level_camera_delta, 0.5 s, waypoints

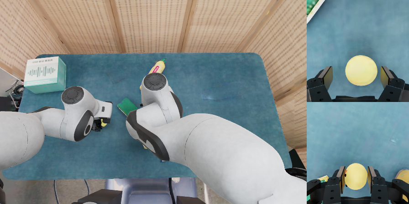R -4 779 235, -3 100 -1, 39 1 -92, 31. L -254 826 216, 0 100 1, -5 1 -100, 66. Camera 876, 0 94 35, 100 0 0

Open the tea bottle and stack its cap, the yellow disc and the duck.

R310495474500476498469 L329413492498501500499
